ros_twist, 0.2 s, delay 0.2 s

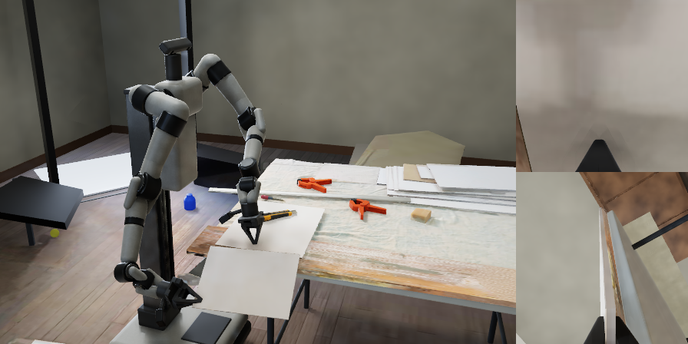R 284 -448 -77, 100 -2 -5, -3 50 -86, 3. L 378 -207 26, 21 -16 -96, -10 98 -19, 0. Camera 925 -1648 836, -33 88 -34, 94 35 0

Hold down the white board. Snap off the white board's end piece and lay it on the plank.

right_twist: {linear: {x: -0.001, y: 0.002, z: 0.000}, angular: {x: 0.00, y: 0.00, z: 0.00}}
right_gripper: {position: 0.000}
left_twist: {linear: {x: 0.000, y: -0.001, z: -0.003}, angular: {x: 0.00, y: 0.00, z: 0.00}}
left_gripper: {position: 0.000}
